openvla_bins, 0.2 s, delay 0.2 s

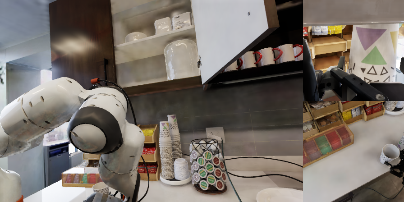R -265 498 785, -16 11 98, -98 9 -17, 88. Camera 469, -10 -99 8

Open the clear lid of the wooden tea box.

125 96 131 118 127 124 255
